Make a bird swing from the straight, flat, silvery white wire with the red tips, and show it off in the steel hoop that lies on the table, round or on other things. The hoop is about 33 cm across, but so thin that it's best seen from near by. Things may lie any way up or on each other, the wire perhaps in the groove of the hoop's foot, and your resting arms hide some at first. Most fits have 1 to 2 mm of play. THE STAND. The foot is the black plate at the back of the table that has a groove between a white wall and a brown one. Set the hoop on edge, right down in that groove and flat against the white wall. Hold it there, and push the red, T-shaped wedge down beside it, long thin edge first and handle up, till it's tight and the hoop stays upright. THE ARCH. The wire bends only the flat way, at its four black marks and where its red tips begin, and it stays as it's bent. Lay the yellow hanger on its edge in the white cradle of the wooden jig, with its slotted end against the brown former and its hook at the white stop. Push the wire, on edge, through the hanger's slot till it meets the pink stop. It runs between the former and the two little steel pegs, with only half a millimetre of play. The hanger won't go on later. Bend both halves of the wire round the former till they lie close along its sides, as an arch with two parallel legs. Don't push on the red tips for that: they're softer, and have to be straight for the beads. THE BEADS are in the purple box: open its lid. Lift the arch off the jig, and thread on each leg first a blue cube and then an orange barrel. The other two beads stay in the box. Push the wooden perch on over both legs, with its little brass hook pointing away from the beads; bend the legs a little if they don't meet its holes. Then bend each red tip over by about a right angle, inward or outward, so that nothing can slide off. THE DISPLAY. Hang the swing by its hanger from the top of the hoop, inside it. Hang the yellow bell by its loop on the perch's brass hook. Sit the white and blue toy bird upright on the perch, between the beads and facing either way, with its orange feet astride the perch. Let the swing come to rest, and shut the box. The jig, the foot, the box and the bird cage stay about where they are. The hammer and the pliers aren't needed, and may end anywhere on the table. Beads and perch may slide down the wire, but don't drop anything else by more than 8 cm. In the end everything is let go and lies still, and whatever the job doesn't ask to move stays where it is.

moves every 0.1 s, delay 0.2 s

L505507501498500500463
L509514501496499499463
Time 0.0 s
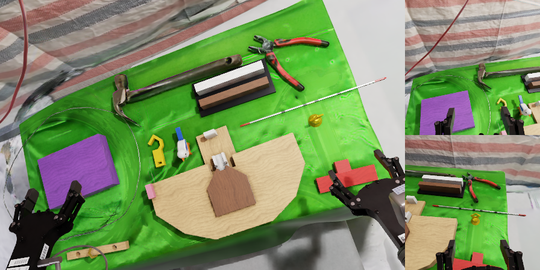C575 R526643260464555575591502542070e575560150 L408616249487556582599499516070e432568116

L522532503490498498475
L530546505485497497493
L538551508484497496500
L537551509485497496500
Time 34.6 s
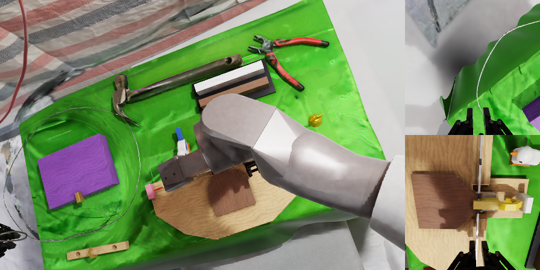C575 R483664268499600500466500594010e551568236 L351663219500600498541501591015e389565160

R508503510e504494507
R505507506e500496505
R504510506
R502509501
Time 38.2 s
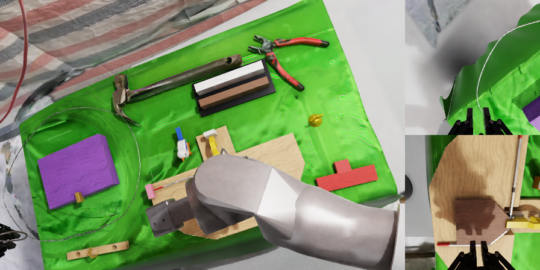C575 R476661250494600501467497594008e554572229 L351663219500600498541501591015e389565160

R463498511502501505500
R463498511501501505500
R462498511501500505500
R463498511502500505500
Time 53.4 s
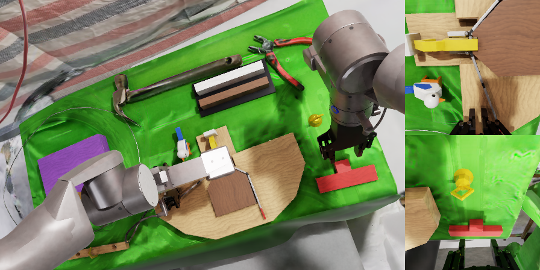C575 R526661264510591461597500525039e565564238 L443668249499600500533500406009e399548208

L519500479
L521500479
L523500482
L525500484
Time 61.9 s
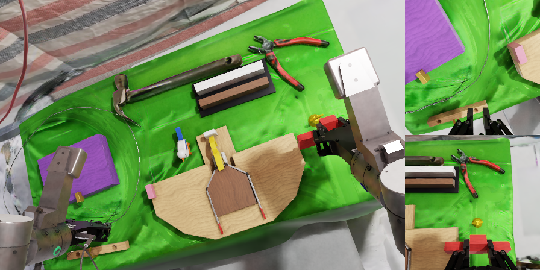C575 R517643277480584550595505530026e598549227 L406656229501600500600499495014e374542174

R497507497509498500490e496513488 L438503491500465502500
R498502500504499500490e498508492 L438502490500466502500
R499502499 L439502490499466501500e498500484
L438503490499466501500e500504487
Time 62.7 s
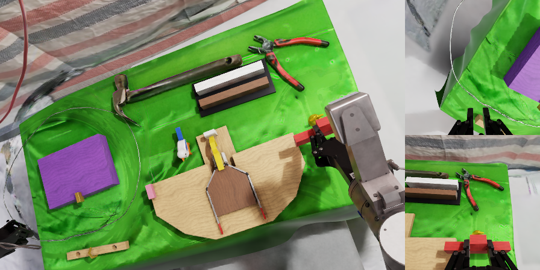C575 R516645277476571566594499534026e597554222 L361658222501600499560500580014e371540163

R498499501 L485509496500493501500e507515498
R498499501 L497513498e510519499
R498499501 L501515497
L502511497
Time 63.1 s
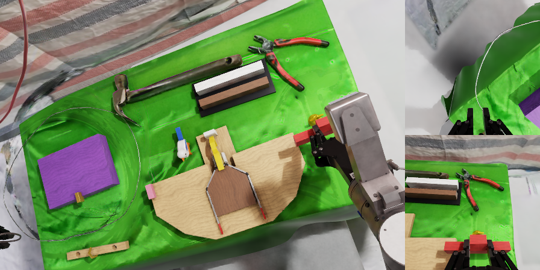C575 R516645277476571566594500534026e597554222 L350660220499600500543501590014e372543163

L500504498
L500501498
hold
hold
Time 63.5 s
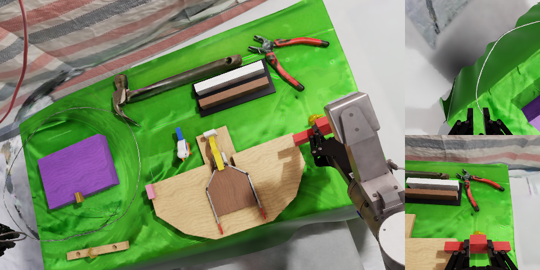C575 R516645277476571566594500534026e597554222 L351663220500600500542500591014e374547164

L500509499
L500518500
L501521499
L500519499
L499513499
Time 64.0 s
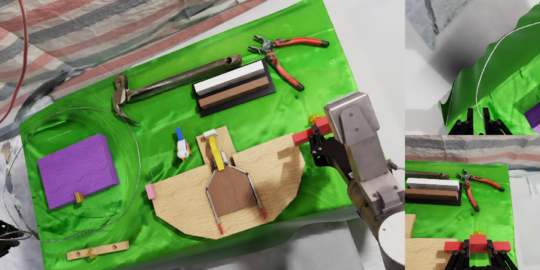C575 R516645277476571566594500534026e597554222 L351667220500600500542500591014e376549166

L499509498e508510502
L499504499e505507499
L502503499
L501501498
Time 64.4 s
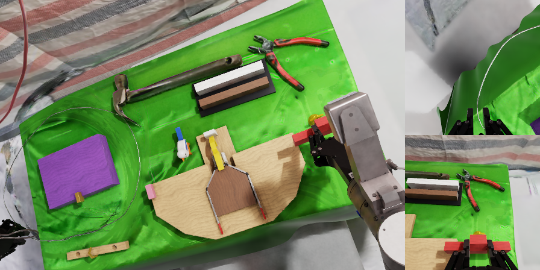C575 R516645277476571566594500534026e597554222 L350672220500600500543500591014e379552169

hold
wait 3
L499503499
L499506500
L500505500
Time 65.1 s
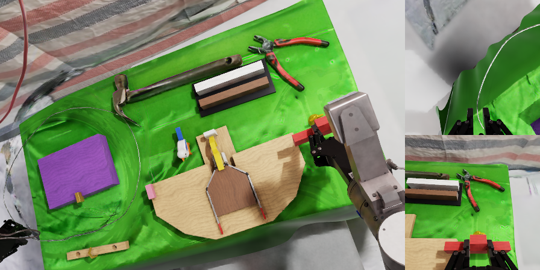C575 R516645277476571566594500534026e597554222 L351673220500600499542501591014e379553169

L501504500
L500506500
L500505500
L500505500
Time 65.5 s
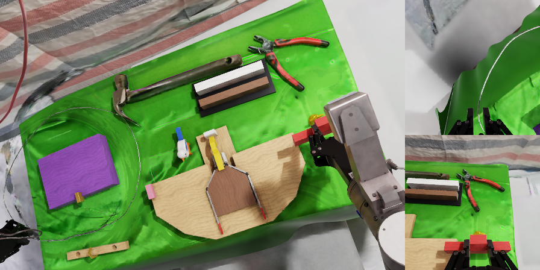C575 R516645277476571566594500534026e597554222 L351675219500600499542501591014e380554170

L500506501
L500505500
L500501500
hold
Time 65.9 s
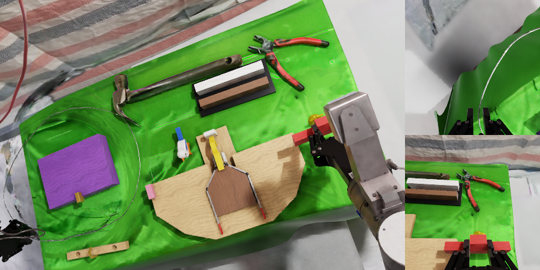C575 R516645277476571566594500534026e597554222 L351677219500600499542501591014e381555172

hold
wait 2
L500500500500501500486
L500500500500501500486
L500500501500501500493
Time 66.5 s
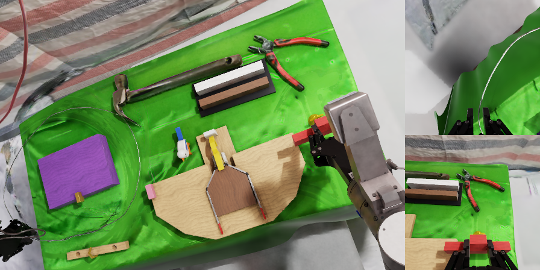C575 R516645277476571566594500534026e597554222 L351677219500600499542501591011e382555172

L500500501500500500493
L500500501500500500493
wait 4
L499498500
L498495499
L497484499
L496475499
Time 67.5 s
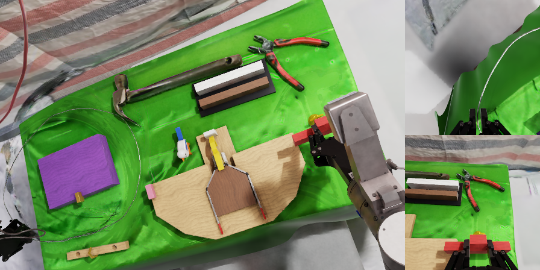C575 R516645277476571566594500534026e597554222 L350676219500600499543501590007e380554171

L496467500
L499463501
L504463504502502501493
L507466507504503501493e490487474
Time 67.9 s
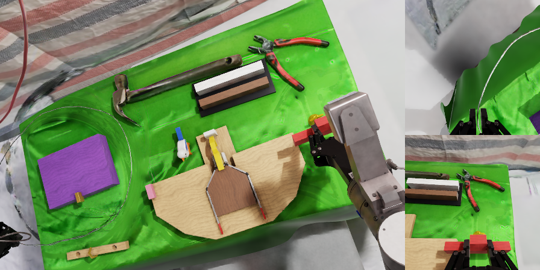C575 R516645277476571566594500534026e597554222 L349664219500600499543501590007e376549164

L520475514509507503493e494491472
L529482522513510504493
L540486525515513504493
L540485526516513506493
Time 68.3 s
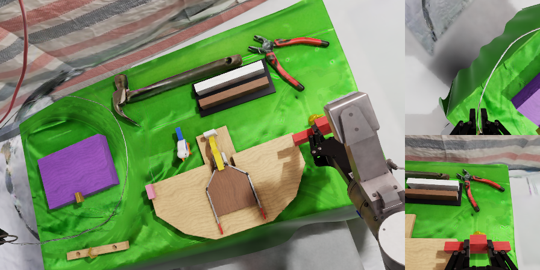C575 R516645277476571566594500534026e597554222 L355653225495599510550494586007e372544155

L541483525515513507493
L542482523514514507493
L541479524514514507493
L540478523513513508493
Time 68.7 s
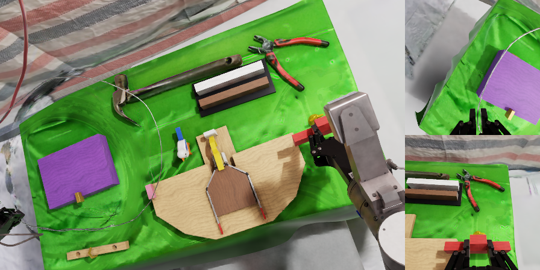C575 R516645277476571566594500534026e597554222 L367647235488595530565484575007e372541150

L539476523513512509493
L539474522512512509493
L538473521511512509493
L537472522511512510493e507513499
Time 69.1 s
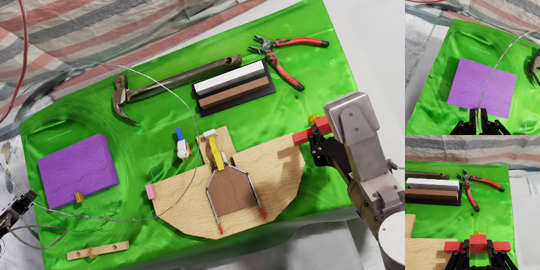C575 R516645277476571566594500534026e597554222 L380638246482585550579482558007e372541148

L536470522511511511493e508515501
L536470521511510510493
L535469521511510511493
L534468522511510512493
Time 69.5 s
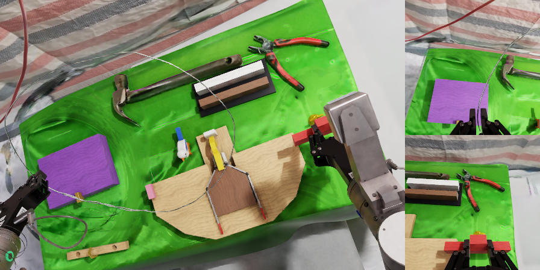C575 R516645277476571566594500534026e597554222 L393626255478573565590489542007e374545149

L535467522510509512493
L534467521509508513493
L534466522510508513493
L534466522510508513493
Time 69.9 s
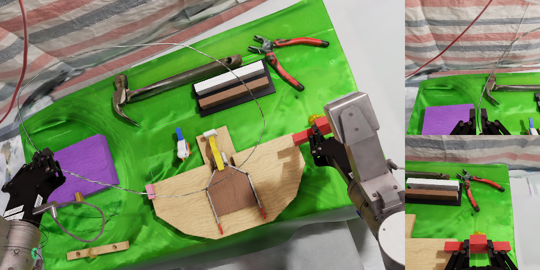C575 R516645277476571566594500534026e597554222 L405613264474558577596503529007e377551153

L533466521509508515493
L533466521509507515493e518520516
R495497502501501501490 L533466522509506516493e521521516
R489495504502501501490 L531469521509505516493
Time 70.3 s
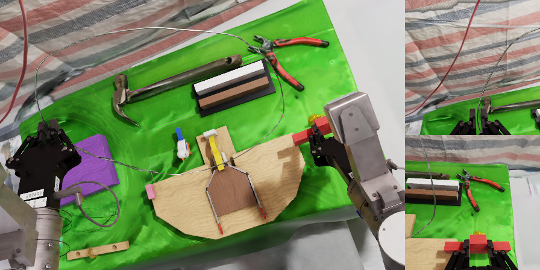C575 R516645277476571566594500534026e596554222 L419597275472539588595524519007e383558162

R475490511505501502490 L531469522509505517493
R464486515506501502490 L532469522509505518493
R456490517507501503490 L534471523509504520493e528517523
R454496518507502503490 L535473524509503521493e532517522
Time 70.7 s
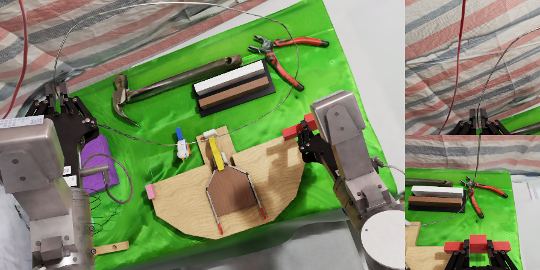C575 R507642280476567570594500533026e591559223 L430584284471520593587546517007e391565171

R456504517507502503490 L528486520507501516493
R455507516507502503490e457527496 L522492517506501513493
R459516515507502502490e454525493 L512504513503501509493
R460522512506502502490 L506512511502501505493e515508500
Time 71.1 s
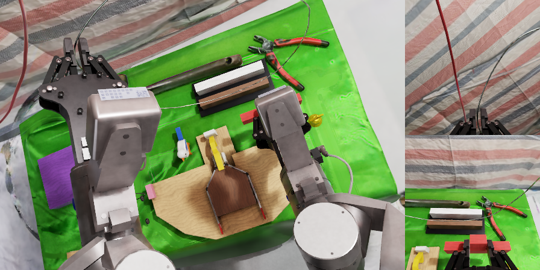C575 R489641287474557578595500531026e576568223 L441576292470503596574564521007e400569179

R473520508503501501490 L501516509e514510493
R482512506502500501490 L498520505
R493505504 L498512503
R498502500 L499504501
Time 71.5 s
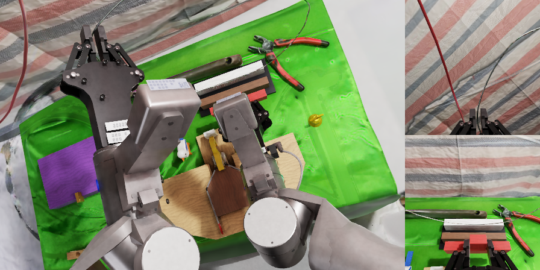C575 R477648291474552581596501530026e562574222 L443581296471499596571567522007e404571180

hold
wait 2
L500503501
L499506502500500499493
L499507502
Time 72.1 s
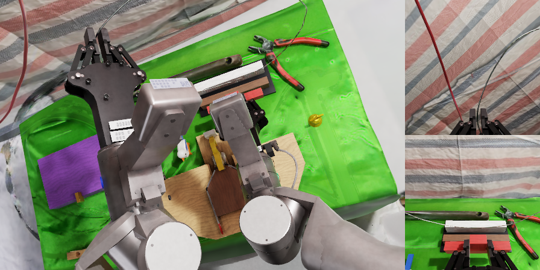C575 R477649291474552582596501530026e560574221 L442582296471500596571567522007e405571180

L499507502499500499493
L499507502e507505494
L499507501e507506493
L499509500
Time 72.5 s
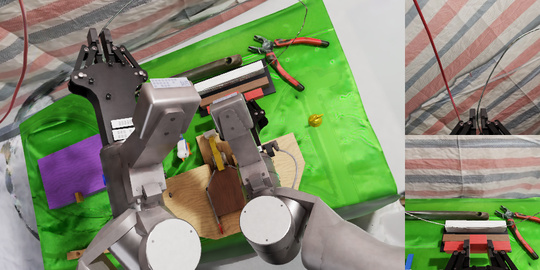C575 R477649291474552582595501530026e561574221 L442584297472500596571567521007e406572180

L499508501
L499506501
L500507501
L500508501
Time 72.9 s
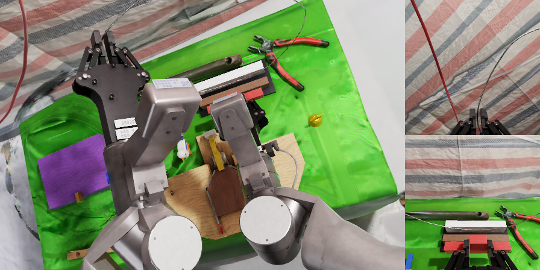C575 R477649291474552582595501530026e561574221 L442587298471500596572567521007e407573179

L500508501
L500507501e507504496
L501508502e508504496
L499508502
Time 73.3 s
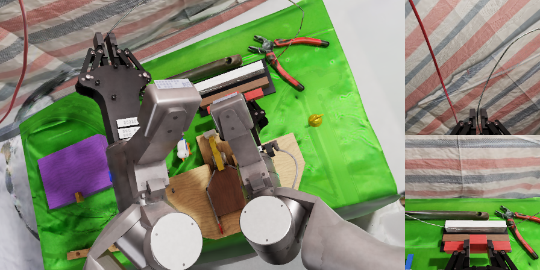C575 R477649291474552582595501530026e561574221 L442589298471500596571567521007e408573179

L499507502
L499507502
L499506501
L500507501
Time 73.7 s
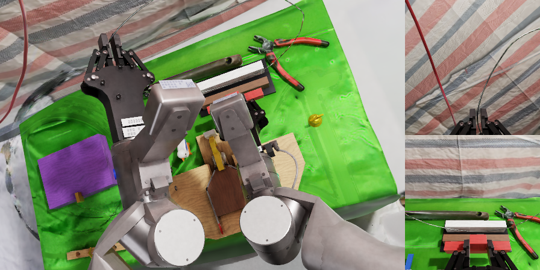C575 R477649291474552582595501530026e561574221 L441592299471501596572566521007e410574178

L501507501
L501507500
L500500500
L500500500500500500493
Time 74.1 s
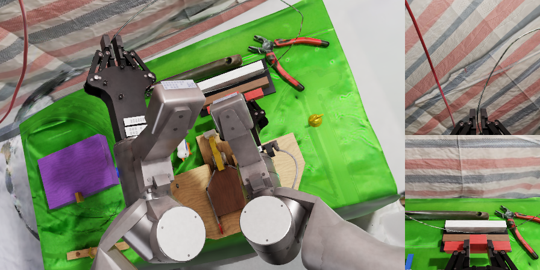C575 R477649291474552582595501530026e561574221 L441593299471500596572566522007e411575178

hold
hold
hold
hold
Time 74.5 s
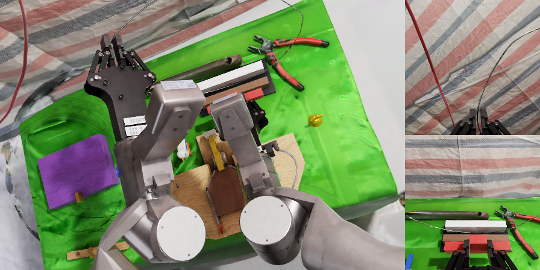C575 R477649291474552582595501530026e561574222 L441593299471500596572566522007e411575178

R499494502
R499487505501500500490
R498484509503500501490
R497483513504501501490
R497493514503501501490
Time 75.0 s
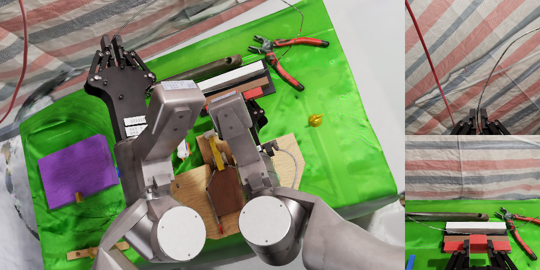C575 R476646291474551582595501530026e561574222 L441593299471500596572566522007e411575178

R496500514503500502490
R496516516504500501490
R496527518503500501490
R496524515
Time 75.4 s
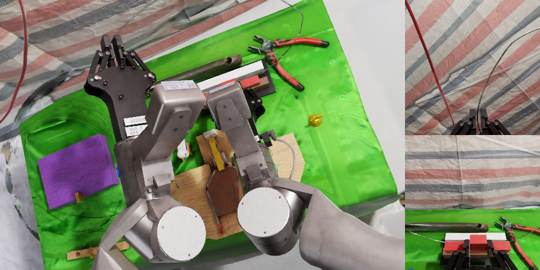C575 R475645296473547584596501529026e559574223 L441593299471500596572566522007e411575178

R497515513
R496505509
R498501504
R498499502
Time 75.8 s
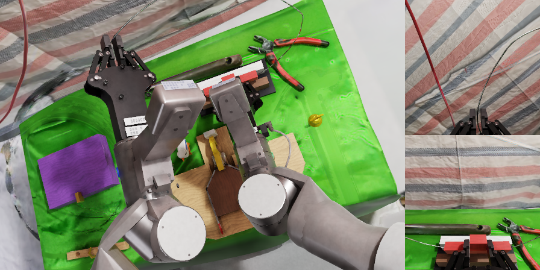C575 R474653302473545585596501530026e551575223 L441593299471500596572566522007e411575178

R499499502
R499499501
R499499501
R499499501
R498499501
R498499501
R499499501
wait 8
R499503500
R499505500501500500490
R500507500
R500505499
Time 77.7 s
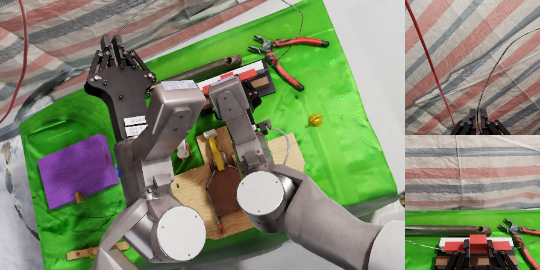C575 R474654302473544585596502529026e550575223 L441593299471500596572566522007e411575178

R500505499
R499506500
R500507500
R500504500
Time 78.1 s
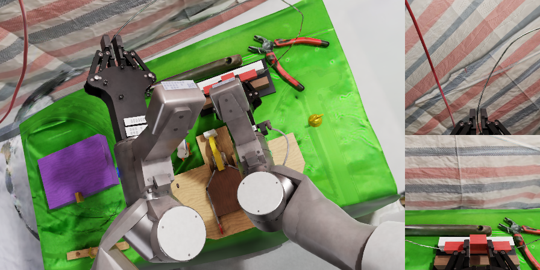C575 R474655302473544586596501529026e548575222 L441593299471500596572566522007e411575178

R500504500
R499506500
R500507501
R500504501
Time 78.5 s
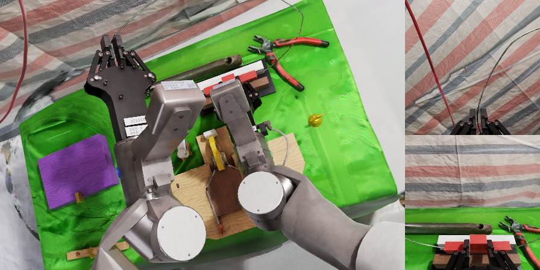C575 R474657302473544586596501530026e546576222 L441593299471500596572566522007e411575178

hold
hold
hold
hold
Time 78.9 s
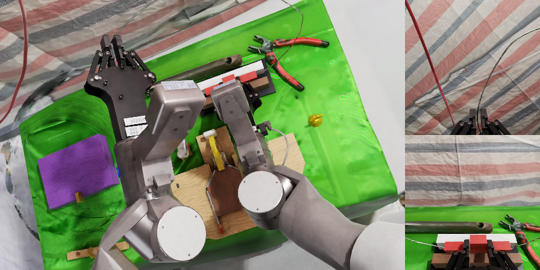C575 R474659303473544586596501530026e544576222 L441593299471500596572566522007e411575178

R500500500500501500514
R500500500500501500510
R500500499500500500509
R502501499
R502502499
R502502499
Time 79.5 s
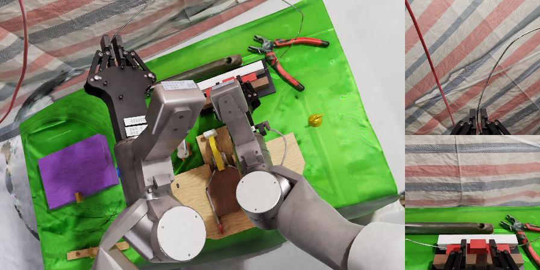C575 R473658303473544586596502529035e545576222 L441593299471500596572566522007e411575178

R502502499
R501502499
R502495497
R502488495
R502489496498500499500
R502493497496500498500
R502495501492500497500
